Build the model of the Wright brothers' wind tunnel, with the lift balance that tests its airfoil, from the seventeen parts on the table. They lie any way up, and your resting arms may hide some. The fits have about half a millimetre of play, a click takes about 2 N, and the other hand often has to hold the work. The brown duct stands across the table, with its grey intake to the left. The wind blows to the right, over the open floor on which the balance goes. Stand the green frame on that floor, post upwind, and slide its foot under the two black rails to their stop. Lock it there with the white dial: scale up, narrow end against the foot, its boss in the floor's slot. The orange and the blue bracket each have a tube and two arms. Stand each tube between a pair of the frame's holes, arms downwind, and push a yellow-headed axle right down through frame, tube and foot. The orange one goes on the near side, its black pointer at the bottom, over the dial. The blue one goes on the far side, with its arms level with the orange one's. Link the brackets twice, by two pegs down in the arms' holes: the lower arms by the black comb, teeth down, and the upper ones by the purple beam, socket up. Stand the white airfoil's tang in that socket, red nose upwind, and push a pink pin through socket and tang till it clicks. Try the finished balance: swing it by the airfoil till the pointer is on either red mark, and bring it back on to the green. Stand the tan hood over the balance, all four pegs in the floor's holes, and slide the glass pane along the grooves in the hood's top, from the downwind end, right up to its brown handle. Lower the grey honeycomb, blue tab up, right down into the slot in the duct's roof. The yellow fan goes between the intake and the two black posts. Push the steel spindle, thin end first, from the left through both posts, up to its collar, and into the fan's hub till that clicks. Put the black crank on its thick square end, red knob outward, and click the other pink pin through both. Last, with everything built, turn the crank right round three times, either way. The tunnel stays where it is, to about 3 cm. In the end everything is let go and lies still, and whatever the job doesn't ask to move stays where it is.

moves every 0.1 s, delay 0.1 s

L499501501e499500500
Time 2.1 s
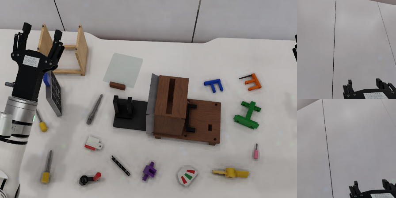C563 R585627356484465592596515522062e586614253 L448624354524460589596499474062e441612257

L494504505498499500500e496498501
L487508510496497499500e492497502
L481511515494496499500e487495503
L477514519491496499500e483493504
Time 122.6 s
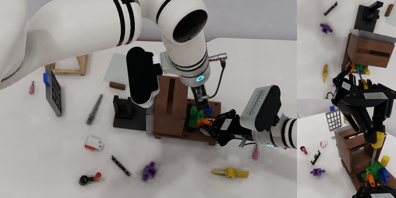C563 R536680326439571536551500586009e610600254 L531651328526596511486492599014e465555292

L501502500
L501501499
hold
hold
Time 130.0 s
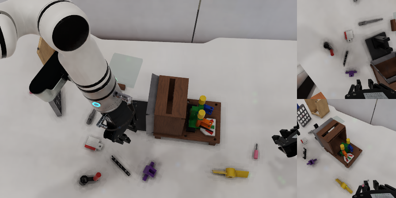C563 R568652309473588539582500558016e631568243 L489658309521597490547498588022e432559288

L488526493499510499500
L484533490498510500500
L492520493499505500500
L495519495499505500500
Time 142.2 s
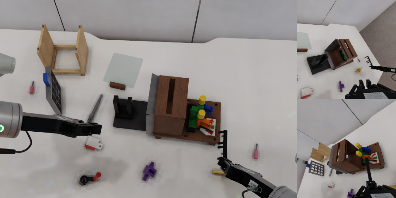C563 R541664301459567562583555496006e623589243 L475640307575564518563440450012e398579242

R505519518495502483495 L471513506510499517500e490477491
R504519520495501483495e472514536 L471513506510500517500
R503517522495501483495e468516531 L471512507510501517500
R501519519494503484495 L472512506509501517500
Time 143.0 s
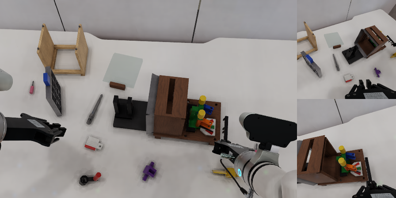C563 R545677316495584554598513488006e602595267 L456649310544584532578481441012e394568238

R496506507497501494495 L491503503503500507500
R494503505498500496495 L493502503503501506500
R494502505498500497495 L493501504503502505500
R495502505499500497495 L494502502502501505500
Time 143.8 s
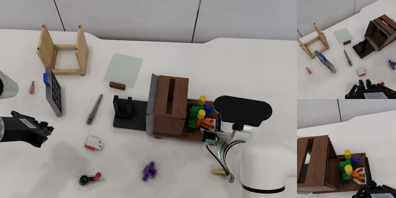C563 R543679321506586551599501486006e590596274 L449652312531588537580497440012e394565239

R495501502 L497500501502501503500
R497500500
hold
hold
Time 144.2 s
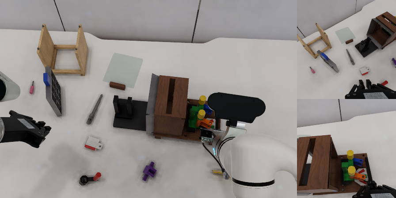C563 R542679322507586550599500486006e588596275 L448652312529588538579500439012e394565239

hold
R499500499501499499495
hold
R496501499
R494500501
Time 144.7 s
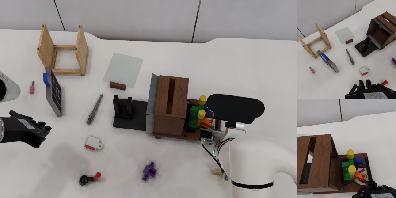C563 R541679321507586550599499487006e587596275 L448652312529588538579500439012e394565239

R494500501
R494500501
R494500501
R494500501
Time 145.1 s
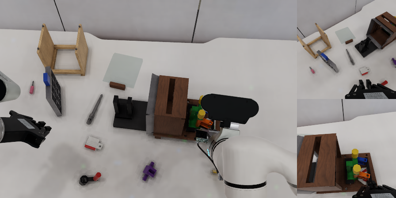C563 R538679322507586551599499487006e585596275 L448652312529588538579500439012e394565239

R496500501
hold
hold
hold
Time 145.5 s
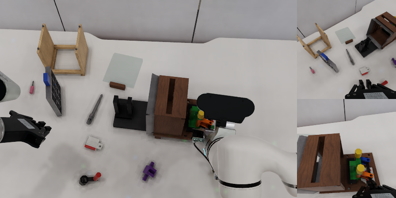C563 R537679322508586551599499487006e584596275 L448652312529588538579500439012e394565239

hold
R501500500501500500495
R502501500502500500495
R502503498
R500504499
R499504499
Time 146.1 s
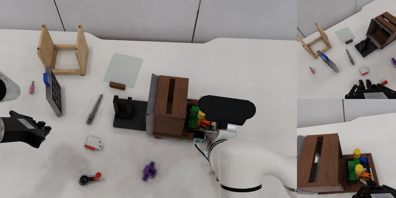C563 R538680322508585552599499487006e584597275 L448652312529588538579500439012e394565239

R500505500
R500505500
R500505499
R500503499
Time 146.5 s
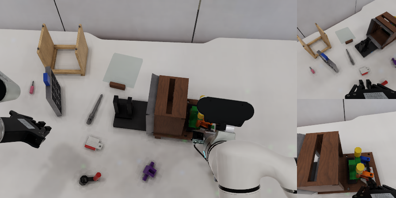C563 R538682322508585552599499487006e583598275 L448652312529588538579500439012e394565239

hold
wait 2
R500501499500500500514
R500501499500500500509
R500501499500500500505
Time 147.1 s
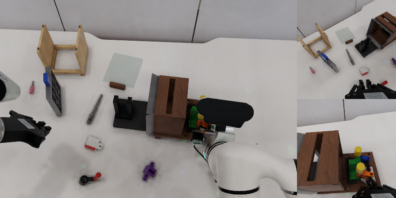C563 R538682322507585552599499487014e583598274 L448652312529588538579500439012e394565239

hold
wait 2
R499488495
R498477488
R494480487501491503521
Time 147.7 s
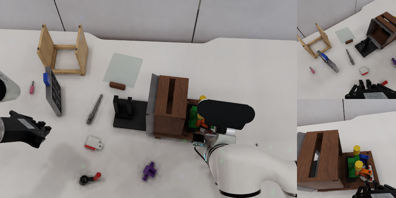C563 R537678319508585552599499487014e586597274 L448652312529588538579500439012e394565239

R493488486502483505521
R496495485503482505513
R494496485504482506500
R493499484504482506500e535503474
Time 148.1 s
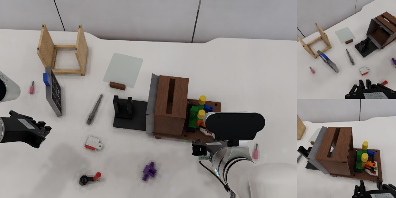C563 R533675312486583554599508514035e597595271 L448652312529588538579500439012e394565239

R494501485505483505500e533507468
R494504484505485506500
R492506484506483505500
R492506486507483505500e523505464
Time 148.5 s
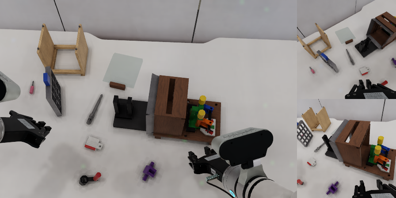C563 R528676306465576554591514540035e609596260 L448652312529588538579500439012e394565239

R493507486508484505500e520509459
R493509486508485505500
R491510486509484504500
R489510487509484505500e502515458
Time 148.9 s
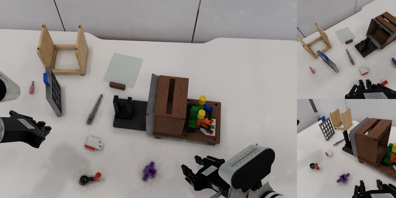C563 R524678300446566552576513563035e614600245 L448652312529588538579500439012e394565239

R488510488509485506500
R487512487509486507500
R485513487510486506500
R483511489509488506500
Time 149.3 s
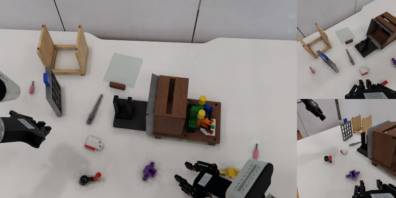C563 R519682297429553547559506581035e610608229 L448652312529588538579500439012e394565239

R482507493507490507500
R486504496506492506500
R489502500504495504500
R490501503502497503500
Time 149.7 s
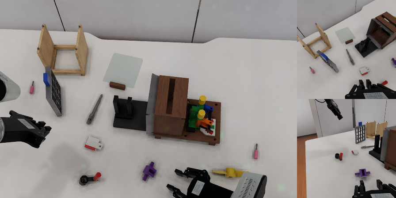C563 R514685294420543542548502588035e600615225 L448652312529588538579500439012e394565239

R491501504502498502500
R493501504502498501500
R493501504503498502500
R494501504503498502500
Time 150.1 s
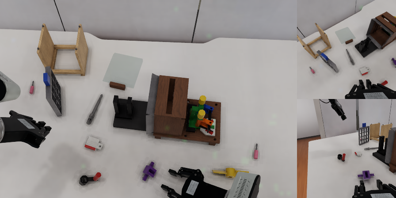C563 R511686295418540541545500590035e596617227 L448652312529588538579500439012e394565239

R495500502
R498498502
R500498502
R500498502
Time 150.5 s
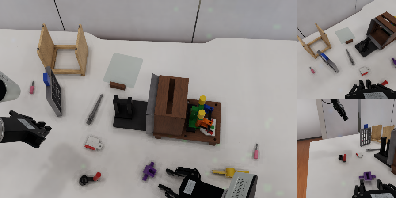C563 R510687295417539540544500590035e594617228 L448652312529588538579500439012e394565239

R500499502
R501499502
R501499502
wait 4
R496503504
R492505507501501499500
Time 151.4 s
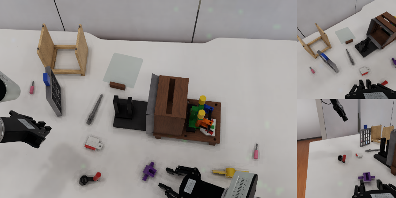C563 R510687296417539540544500590035e593618229 L448652312529588538579500439012e394565239

R488505506
R488505504
R491504503
R493503503
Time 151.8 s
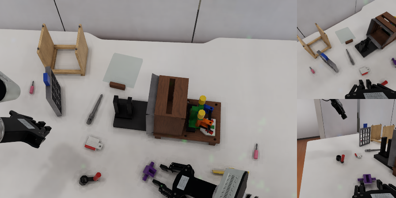C563 R506689298418539541544499590035e590619231 L448652312529588538579500439012e394565239

R494503503
R493503502
R493503502e498500509
R495502501e500499508
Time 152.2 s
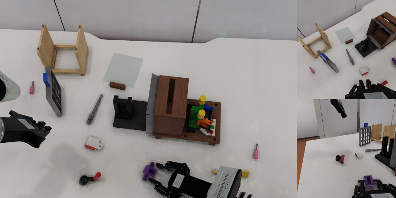C563 R503690299418539542545499589035e588619233 L448652312529588538579500439012e394565239

R498501501
R500502500499500500493
R499502499499499500493
R500502498500499500476
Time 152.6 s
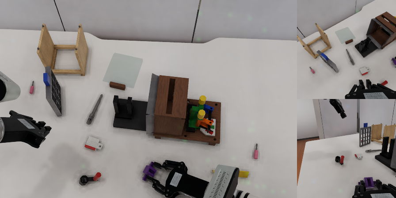C563 R503690300418539541545500589029e588619234 L448652312529588538579500439011e394565239

R500501497500500500479
R501501498500500500488
R500501498500500500489
R500501499500500500489
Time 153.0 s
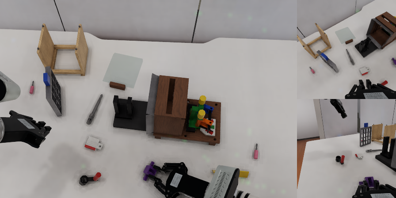C563 R503690299417539541544499590019e588619235 L448652312529588538579500439011e394565239

hold
hold
R505492498499500499490 L505506500500506505535
R509482497499499498490 L510511501500512510535
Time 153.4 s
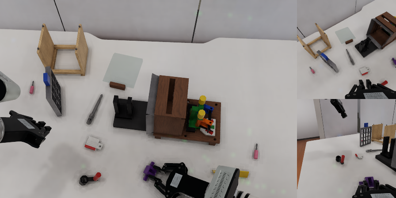C563 R503688299418539541545501589019e591617235 L448654311527589536578502437023e394566241

R520479500500497493490 L515508503501513510523
R529481504499497490490 L515506505502512509505
R529483506500497490490 L512506503501510507500
R528484507499496490490 L511505503500509506500
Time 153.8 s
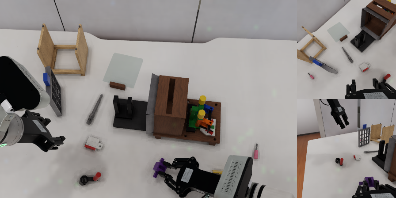C563 R511680300421548538542499591019e606609238 L452657312520592533565512425046e397568250

R529481509499495490490 L510506503500510508500
R530480513500495489490 L510506504500510508500
R529481513499495489490 L512506504500510507500
R529480516499495490490 L511507503500510507500
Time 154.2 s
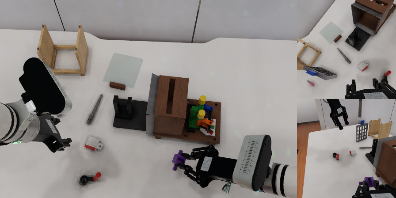C563 R522673303426560530536498593019e617592251 L455660313514595529552518417046e401570259

R528481517499495490490 L511507503500510507500
R526482517499495490490 L510507503499510507500
R526482520499495490490 L511507503499510507500
R525483521498495491490 L511507502499510506500
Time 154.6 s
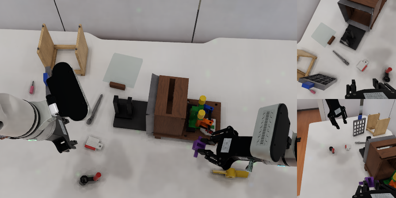C563 R532666310433570524530496595019e619575263 L458664313507596526538522410046e407572266

R524485524498495491490 L511508502498511506500
R523487527498495490490 L510509502498510507500
R521488526498495491490 L511507502498509506500
R509499529497495491490 L512509502498512507500
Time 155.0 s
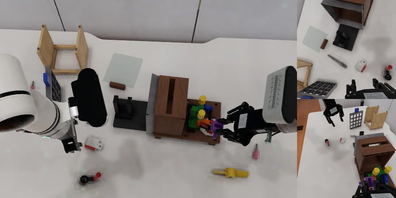C563 R542661321441579517523496597019e614566272 L461667314501597522522521405046e414574273

R500510531496495490490 L512511502497513508500
R493509520498495493490e473513520 L511507501498509505500
R490512509498496496490e481517511 L511508501497510506500
R492521502498497496490 L508513501496514509500
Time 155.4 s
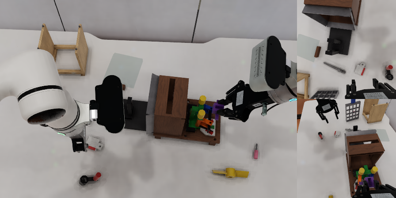C563 R541664330449585512518497598019e604567279 L463672315494598518504518402046e422576280

R493513500499498498490 L513514502495515508500
R495504499 L512515501495515508500
L510514501495514508500
L508513500495512507500
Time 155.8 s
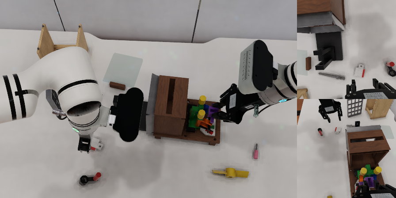C563 R540668330451586510517498599019e601570281 L466678316485598513481510402046e433578285

L507510500496509505500
L505508499497505503500
L503507500498503501500
Re501505498 L501507500499503501500
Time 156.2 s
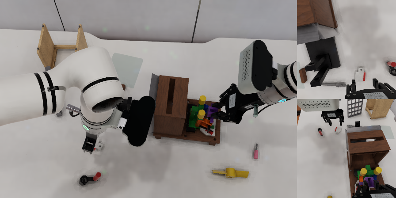C563 R539668330451586510516498599019e601570281 L468681316481598510471504404046e440580286

Re501506498 L501507500499502501500
R502502499 L501507500499502501500
L502506500499502501500
L502503500
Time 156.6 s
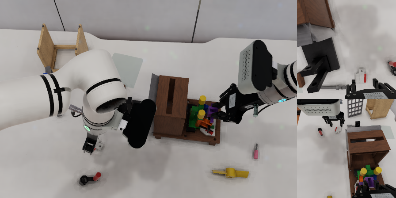C563 R540668330451586510516498599019e601571281 L467684316480598509469503405046e441581286

L502501500
hold
hold
hold
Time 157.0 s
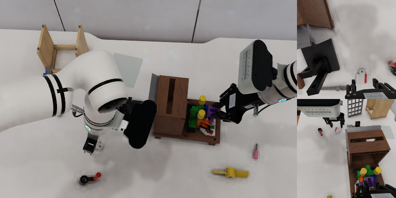C563 R540668330451586510516498599019e601571280 L468684316480598509468503405046e442581286

R500499500
R501498500501500501490
R500501500
R501504500
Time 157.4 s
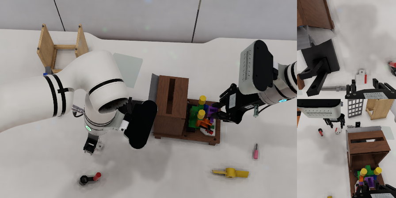C563 R540668330450586511516497599019e601572280 L468684316480598509468503405046e442581286

R500504500
R500504501
R499504501
R499504500
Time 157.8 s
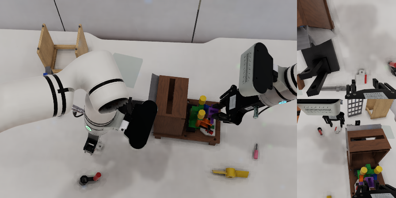C563 R540670330450586511516497599019e601573280 L468684316480598509468503405046e442581286

R500505500
R500505501
R500503501
R500501500
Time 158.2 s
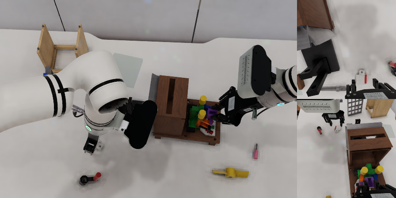C563 R540671330450586511516497599019e601574280 L468684316480598509468503405046e442581286

R500500500
hold
R500499500
hold
R500499500500500500514
R500500500500500500509
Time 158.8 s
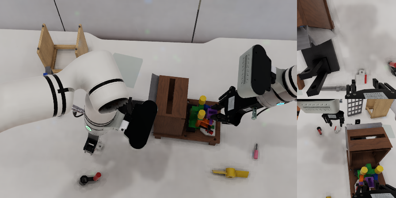C563 R540671330450586511516497599022e601574280 L468684316480598509468503405046e442581286

R500500500500500500505
hold
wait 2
L499506500
L497511500
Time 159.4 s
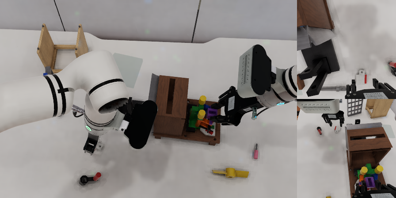C563 R540671330450586511516497599028e601574280 L468685317480598509468503405046e442582286

L496513500
L497512500
L498509499
L498508499
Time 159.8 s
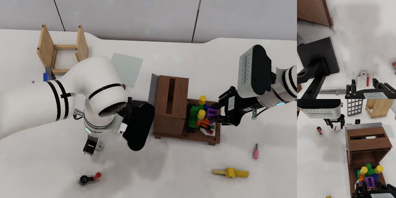C563 R540671330450586511516497599028e601574280 L467689317480598509468503405046e443584285

L498508500
L498507500
L498507499
L498505499
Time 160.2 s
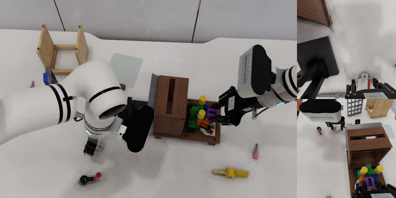C563 R540671330450586511516497599028e601574280 L466692317480598509468503405046e444585285

L499503499
hold
L499501500501500500494
L499501500501500500494
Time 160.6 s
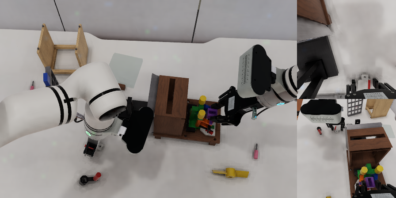C563 R540671330450586511516497599028e601574280 L466693317480597510468503405044e444586285

L499500500500500500474
L499500501500500500476
L498499501500500500486
L499499500500500500489
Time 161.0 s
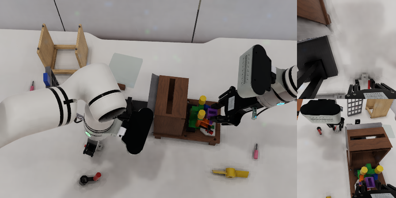C563 R540671330450586511516497599028e601574280 L466693317480597510468503405030e443586285

L500500500500500500489
L500500500500500500489
hold
R506489498 L502491499500502499490
R512479497 L504481498501504497490
R511480497503493499500 L505480498502509494490
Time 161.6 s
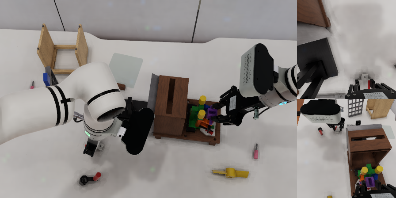C563 R542667329450586510516497599028e602572280 L468689316483598511465504407030e440584284

R505484496506485498500 L506484498502514493490
R500487493506483497500 L508486496503515492490
R498488493505483497500 L509487495504515491490
R496488492505483498495 L509489494505515492490
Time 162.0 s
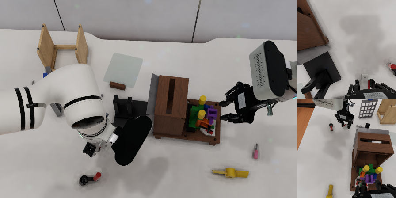C563 R542661326451587505492489599028e604567279 L473683314499599517445514417030e430580282

R495489493506483498495 L510490494505515492490
R495490491506483498500 L512491493505515492490
R494490491506483499500 L511491494506514492490
R494491491506482499500 L512491493507515492490
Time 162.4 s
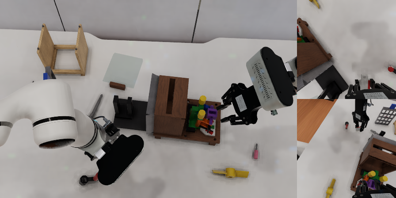C563 R540657323451587501467480592023e603565280 L479679311515596524430528434030e421578278

R493492491505482499500 L512492492507515493490
R491492490505483499500 L513493491508514493490
R490493490505483500500 L514493492508514493490
R491493490506482500500 L513493491508514493490e486500486
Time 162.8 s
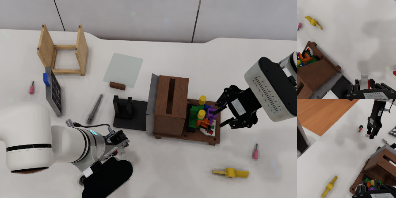C563 R537654318453588495443474578023e602563281 L486675308531590530421542455030e414578272

R491494490506483500500 L514493492509514493490
R490494490505482500500 L514493491510514493490
R491494491505482500500 L515493491510513493490
R490495490505483501500 L515495490511513494490
